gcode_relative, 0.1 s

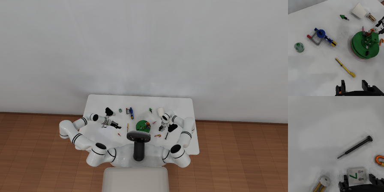R 330 -216 29, 1 0 -100, -63 78 0, 57. L 302 201 153, 10 -44 -89, -68 -69 26, 44. Camera -149 -22 1473, 50 0 -86, 1 -100 1

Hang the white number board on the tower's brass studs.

T1 G91 G1 X0.4 Y-0.2 Z-3.0 A0.0 B0.0 C0.0 S57.8
T2 G91 G1 X0.0 Y0.0 Z0.0 A0.0 B0.0 C0.0 S44.6
